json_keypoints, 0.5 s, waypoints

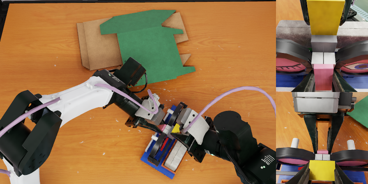R 184 -100 138, 43 69 -58, 85 -52 0, 26. L 210 -57 84, -45 -74 -51, -86 51 2, 20. Camera -7 -6 850, 40 2 -92, 0 -100 -2
{"right": {"points": [133.0, -183.1, 207.8, 164.6, -87.9, 138.1, 203.8, -112.0, 138.1]}, "left": {"points": [263.7, 31.2, 144.8, 192.4, -46.8, 84.5, 227.1, -67.4, 83.6]}}

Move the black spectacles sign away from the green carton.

{"right": {"points": [133.1, -183.0, 207.9, 168.3, -89.9, 138.3, 200.3, -109.5, 138.3]}, "left": {"points": [284.1, 63.7, 176.1, 202.3, -7.2, 115.3, 256.6, -40.2, 114.0]}}
